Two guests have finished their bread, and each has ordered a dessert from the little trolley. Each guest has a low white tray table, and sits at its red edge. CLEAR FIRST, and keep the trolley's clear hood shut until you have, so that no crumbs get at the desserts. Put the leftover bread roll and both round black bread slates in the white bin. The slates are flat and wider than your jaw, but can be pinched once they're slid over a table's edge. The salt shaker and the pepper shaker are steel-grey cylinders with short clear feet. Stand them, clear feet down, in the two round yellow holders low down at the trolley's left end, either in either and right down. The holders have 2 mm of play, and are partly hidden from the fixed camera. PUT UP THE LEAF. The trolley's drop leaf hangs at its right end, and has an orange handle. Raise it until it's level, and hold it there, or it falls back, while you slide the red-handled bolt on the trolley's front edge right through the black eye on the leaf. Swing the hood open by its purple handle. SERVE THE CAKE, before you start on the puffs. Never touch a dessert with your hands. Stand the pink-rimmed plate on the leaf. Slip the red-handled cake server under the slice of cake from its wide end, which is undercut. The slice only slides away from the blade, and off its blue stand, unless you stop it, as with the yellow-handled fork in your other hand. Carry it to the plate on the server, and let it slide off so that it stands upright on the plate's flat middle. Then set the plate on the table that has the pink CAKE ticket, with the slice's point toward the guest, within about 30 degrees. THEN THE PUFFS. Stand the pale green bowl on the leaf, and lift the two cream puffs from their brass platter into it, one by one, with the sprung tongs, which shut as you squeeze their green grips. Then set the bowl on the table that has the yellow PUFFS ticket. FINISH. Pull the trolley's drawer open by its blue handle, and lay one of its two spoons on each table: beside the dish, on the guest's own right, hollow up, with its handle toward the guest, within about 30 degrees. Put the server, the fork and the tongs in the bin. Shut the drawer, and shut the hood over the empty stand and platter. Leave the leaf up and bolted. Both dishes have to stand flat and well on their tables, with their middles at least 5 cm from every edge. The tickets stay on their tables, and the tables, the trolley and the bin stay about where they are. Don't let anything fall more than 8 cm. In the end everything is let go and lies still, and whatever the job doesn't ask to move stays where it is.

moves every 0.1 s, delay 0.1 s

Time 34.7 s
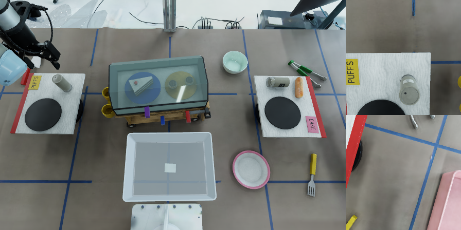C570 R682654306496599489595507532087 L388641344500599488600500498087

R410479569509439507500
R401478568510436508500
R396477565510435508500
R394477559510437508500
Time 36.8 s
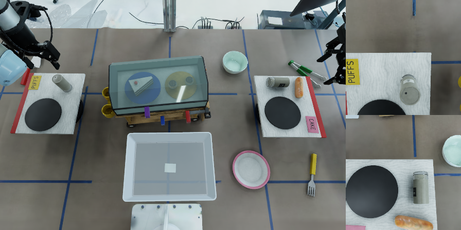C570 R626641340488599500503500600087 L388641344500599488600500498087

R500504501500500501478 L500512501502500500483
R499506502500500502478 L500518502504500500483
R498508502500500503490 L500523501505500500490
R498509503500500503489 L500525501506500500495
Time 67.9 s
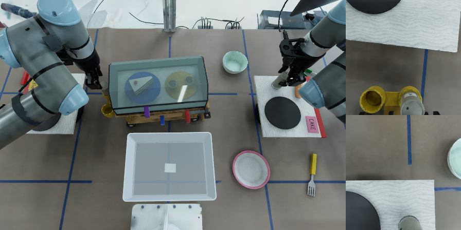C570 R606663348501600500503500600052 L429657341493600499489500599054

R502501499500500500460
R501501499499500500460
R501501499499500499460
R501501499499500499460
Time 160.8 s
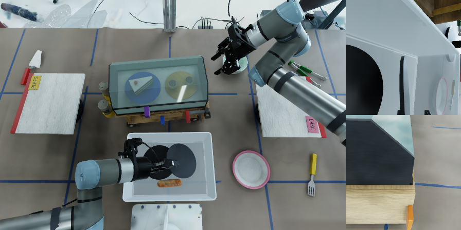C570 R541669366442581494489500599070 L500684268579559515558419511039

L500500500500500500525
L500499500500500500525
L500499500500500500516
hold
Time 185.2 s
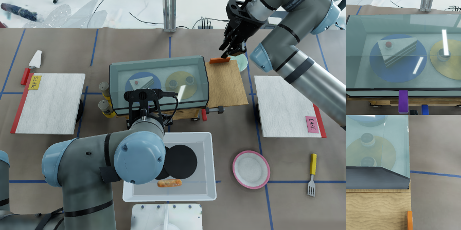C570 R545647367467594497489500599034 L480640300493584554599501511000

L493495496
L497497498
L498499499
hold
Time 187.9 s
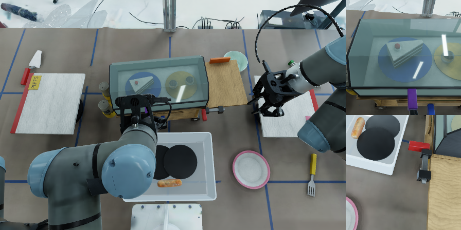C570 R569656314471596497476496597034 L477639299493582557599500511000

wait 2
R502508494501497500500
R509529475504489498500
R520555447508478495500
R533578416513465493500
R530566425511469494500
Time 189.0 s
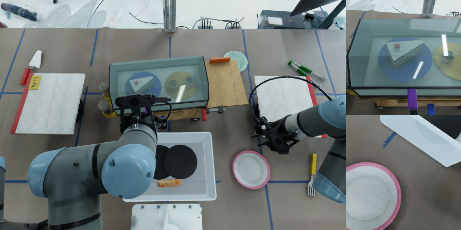C570 R580680286479598500440487579034 L477639299493582557599500511000

R549521415515457497500
R548510422514458498500
R541503438512465498500
R528498459508476499500
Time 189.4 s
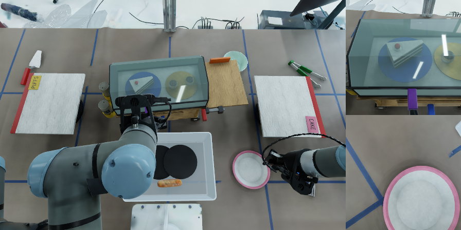C570 R591687265481598505416481551034 L477639299493582557599500511000

R517497476505485500500
R508497488503492500500
R504498494501496500500
R502499498
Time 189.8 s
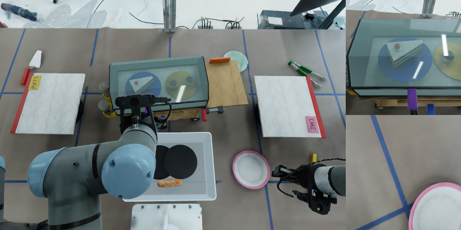C570 R596686257481598507409479536034 L477639299493582557599500511000

hold
hold
hold
hold
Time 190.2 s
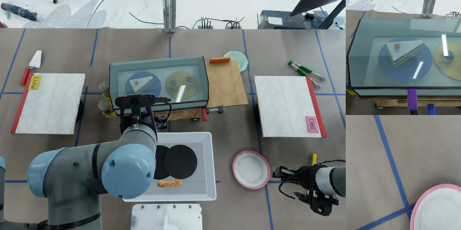C570 R597686257481598507408479534034 L477639299493582557599500511000

R498505501 L500500500500500500540
R498511501 L500500500500500500540
R497517501 L500500500500500500540
R497518501 L500500500500500500540
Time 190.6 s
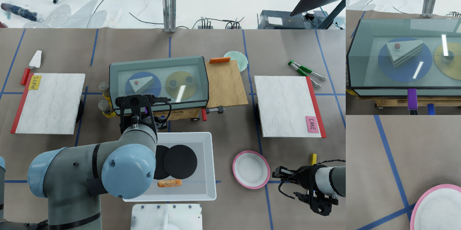C570 R597687257481598507408479534034 L477639299493582557599500511007

R496520501 L500500500500500500528
R496521501 L500500500500500500512
R496518501
R496517501 L500505504
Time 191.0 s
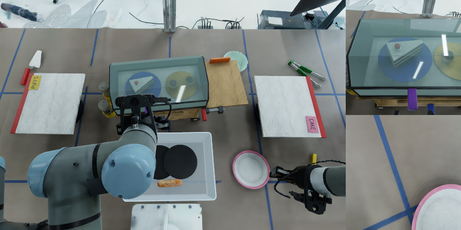C570 R596691257481598507408479534034 L477639299493582557599500511040

R497515501 L500510507
R497515501 L500514510
R497513501 L499515511
R497512500 L499516513
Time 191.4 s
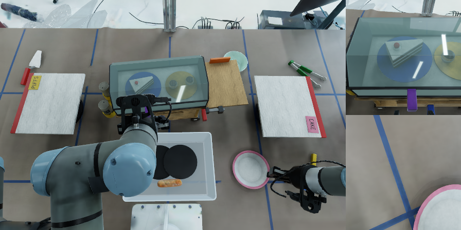C570 R595695257481598507408479534034 L477640300494582557599500511040

R497512500 L499517513
R497512500 L499519515
R497510501 L499517513
R497510501 L499517513
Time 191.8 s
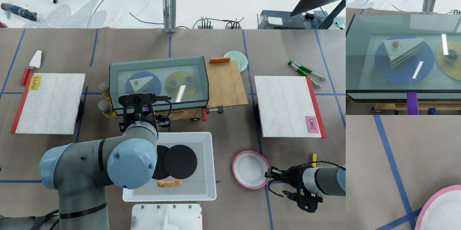C570 R595698258481598507408479534034 L477645303494582557599500511040

R498510501 L499518514
R498510501 L499519514
R498509500 L499516513
R498507500 L499512510
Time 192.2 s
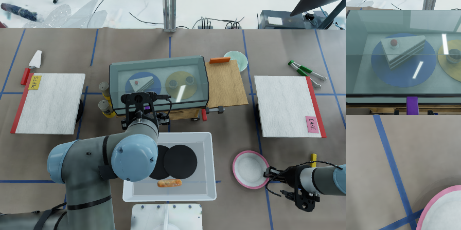C570 R594699258481598507408479534034 L477649305494582557599500511040

R498505500 L499508507
R499503500500500500465 L499504504500500500460
R499502500500500500465 L499502503500500500460
R500502500500500500465 L499501502500500500460
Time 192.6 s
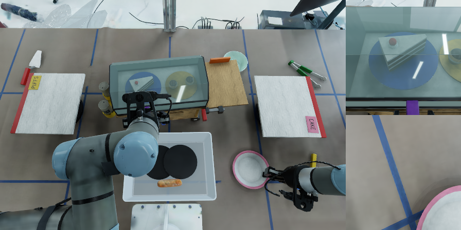C570 R594701258480598507408479534034 L477651307494582557599500511040

hold
R501501500500501500477 L500500500500500500473
R503498499500501500481 L498498498500500500483
R503498499500501500481 L498498498500500500483
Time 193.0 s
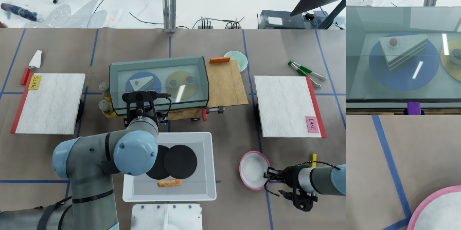C570 R594701258480598507409479535019 L477651307493582557599500511017

R503498499500500499481 L498498498500500500483
R503499499 L498498498
R503500499 L499498499
R503500500 L499498499
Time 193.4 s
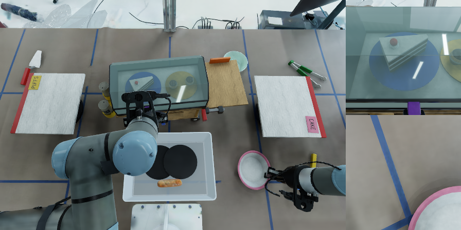C570 R594700258480598507409479535017 L477651307494582557599500511017

R502500500 L499498499
R502494500 L499493500
R502488500 L499488501498500500490
R502483500 L499483502
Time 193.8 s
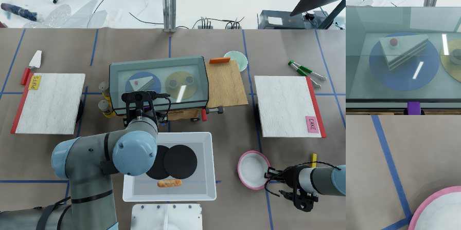C570 R594700258480598507409479535016 L476651307494582557599500511017

R502483500500500500485 L499483503
R502481500500500500488 L500481504497500499490
R501478500500500500488 L500480504497500499490
R501476500500500500489 L499478505497500499490
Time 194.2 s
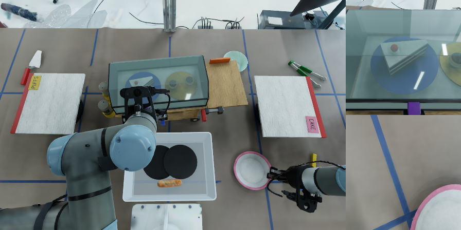C570 R594696258481598507408479535010 L476648308494583555599500511017

R501479500 L499480505
R501478500 L499480505497500500490
R501478500 L499480506497500500490
R501476500 L499479507497500500490
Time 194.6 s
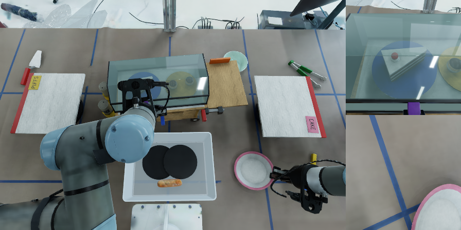C570 R594691258481598507408479535008 L476644309494585553599500511017

R501479501 L500481506
R501478501 L500480507497500500490
R501478501 L499480507497500499490
R501476500 L499479508497500499490
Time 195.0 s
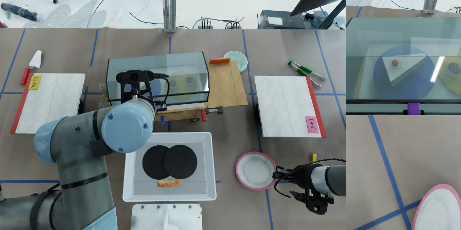C570 R594686258481598507408479535006 L476640311494586551599501511017

R501479500 L499481507
R500484500 L499480508497500499490
R500490500 L499480509497500500490
R500494500 L499479510496500500490
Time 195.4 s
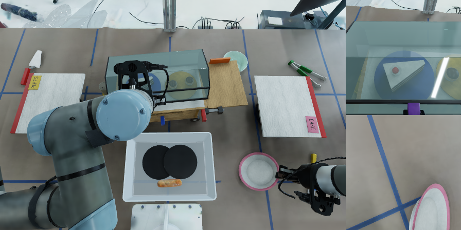C570 R594681258481598507408479535004 L476636313495587549599500511017

R500496501 L499478511496500500490
R501498501 L499478512496500499490
L499478513496500499490
L499478513496500499490
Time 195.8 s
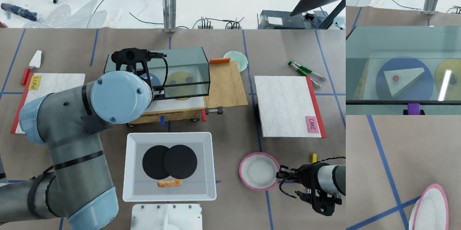C570 R594680258481598507408479535004 L475631316495589546599500511017

L499479514496500499490
L499479514496500500490
L499479515496500500490
L499480516496500500490
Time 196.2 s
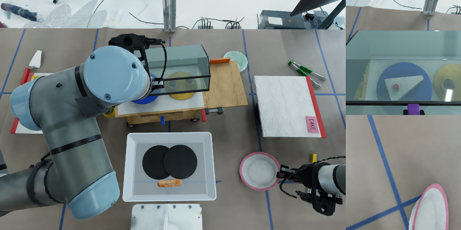C570 R595680258481598507408479535004 L475626320495591542599500511017

L499480516496500499490
L498481516496500499490
L498481517496500499490
L498481517496500499490
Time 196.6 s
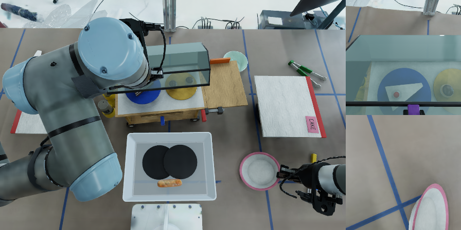C570 R594680258481598507408479535004 L475623323495592539599500511017

L498482518496500500490
L498482518497500500490
L498483518497500500490
L498483519497500500490
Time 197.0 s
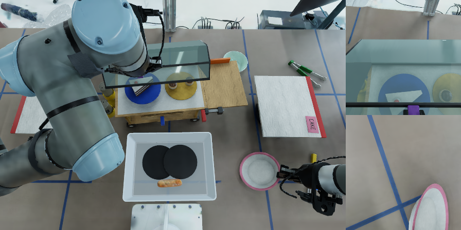C570 R595680258481598507408479535004 L474619328496593536599500511017

L498484519496500499490
L498484520496500499490
L498485520496500499490
L498485521496500499490
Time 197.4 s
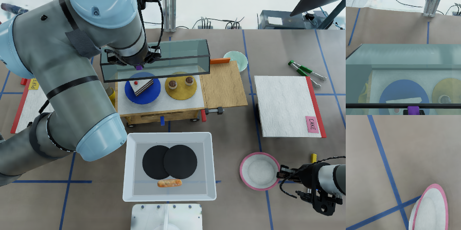C570 R595680258481598507408479535003 L474616332496594533599500511017

L498486521496500499490
L498486521496500500490
L498487522497500500490
L498487522497500500490
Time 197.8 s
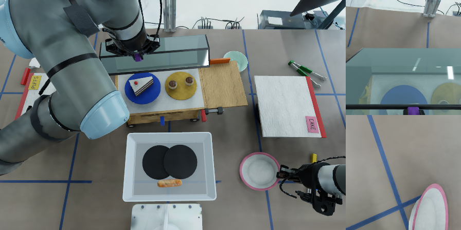C570 R594680258481598507408479535004 L473613337497595530599500510017

L498488522497500500490
L498489522496500499490
L497489522496499499490
L497490523496499499490
